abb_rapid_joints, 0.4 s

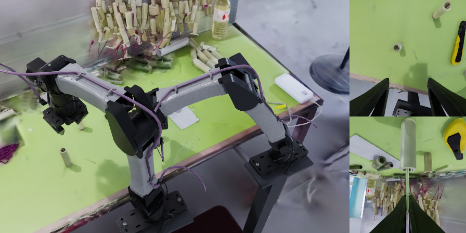R joints 69 125 100 -66 51 -91, 274 110 131, 73 -29 -62, 35 94 -2, 3. L joints 27 90 86 -76 1 7, 279 369 206, 17 6 -98, 34 -94 0, 52. Camera -454 382 1014, 59 -29 -75, -44 -90 0
T_ROB_R: MoveAbsJ [68.8,124.7,100.2,-65.7,51.5,-91.4], vmax, fine, tool0;
T_ROB_R: g_MoveTo 2.6;
T_ROB_L: MoveAbsJ [26.9,90.2,85.9,-75.6,1.1,7.0], vmax, fine, tool0;
T_ROB_L: g_MoveTo 52.2;

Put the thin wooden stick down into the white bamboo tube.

T_ROB_R: MoveAbsJ [68.9,126.0,97.2,-61.2,51.5,-91.3], vmax, fine, tool0;
T_ROB_R: g_MoveTo 0.0;
T_ROB_L: g_MoveTo 53.3;
